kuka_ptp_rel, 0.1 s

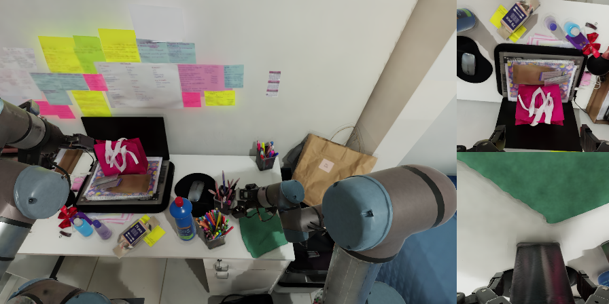R joints 103 -72 140 -189 -59 -41, 403 -13 65, 31 61 -73, -89 45 0, 87. L joints 73 -126 111 -103 -81 -16, 377 453 434, 50 1 -87, -4 100 -1, 88. Camera -97 45 947, 66 -4 -75, -4 -100 2

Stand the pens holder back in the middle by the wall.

R: PTP_REL {A1 -0.03, A2 -0.07, A3 -0.01, A4 0.09, A5 0.01, A6 -0.01}
R: GRIP(87.6)
L: GRIP(87.6)
